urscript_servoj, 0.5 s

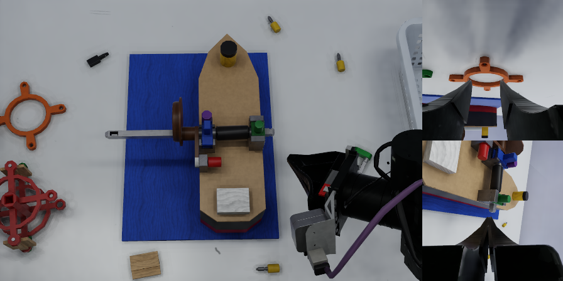R joints 20 57 29 -5 -43 -89, 255 -114 149, 33 85 -40, 54 18 82, 0. L joints 23 119 88 -61 13 -81, 370 382 40, 4 -23 -97, 97 25 -1, 34. Camera 4 4 860, 37 0 -93, 2 -100 1
servoj([0.3551, 0.9943, 0.5063, -0.0958, -0.7527, -1.5463]) # right
rq_move(255) # right
servoj([0.4019, 2.0728, 1.5278, -1.0725, 0.2289, -1.4151]) # left
rq_move(150) # left

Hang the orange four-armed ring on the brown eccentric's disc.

servoj([0.3996, 2.0714, 1.4479, -0.9734, 0.2519, -1.4228]) # left
rq_move(152) # left
